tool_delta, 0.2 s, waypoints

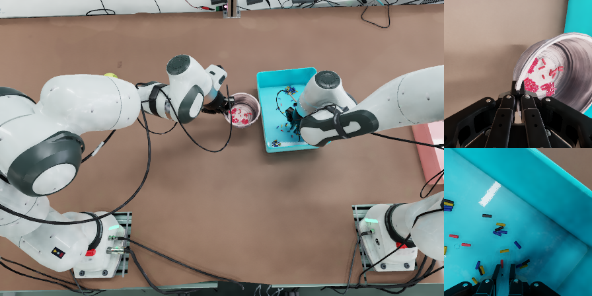R 274 1042 403, -2 100 -2, 64 0 -77, 15. L -5 957 438, 35 94 3, 93 -35 9, 6. Camera 1069, -2 96 30, 100 2 0

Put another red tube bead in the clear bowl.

R506494511500503499499 L500500500500500500494
